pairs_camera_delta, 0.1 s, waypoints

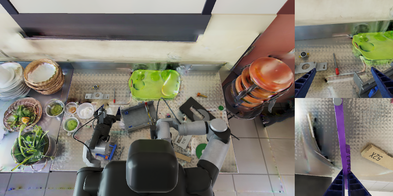R 103 359 1072, 4 63 78, 97 -20 11, 7. L -235 57 1090, 15 -77 62, 99 14 -7, 103. Camera 1171, 2 -41 -91

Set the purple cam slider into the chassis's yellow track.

R: position x=-8 y=-34 z=-11 rotation rx=+0.0 ry=+0.2 rz=-0.1 grip=-7
